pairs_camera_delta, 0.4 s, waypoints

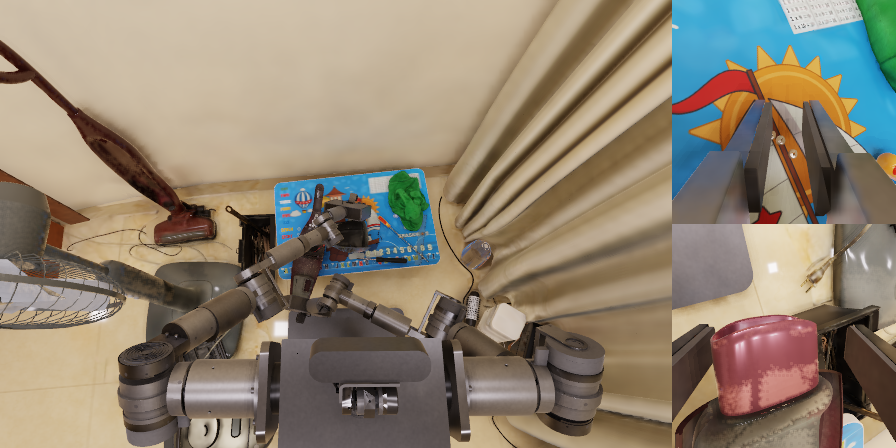R -143 300 1410, -40 22 89, -90 -28 -34, 58. L 97 -74 1517, 48 -20 86, 88 18 -44, 13. Camera 1448, 0 -32 -95

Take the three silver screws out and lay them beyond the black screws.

R: position x=+20 y=-10 z=-40 rotation rx=-0.1 ry=-0.1 rz=+0.1 grip=-1 | L: position x=-16 y=-26 z=-51 rotation rx=+0.2 ry=-0.3 rz=+0.2 grip=-1
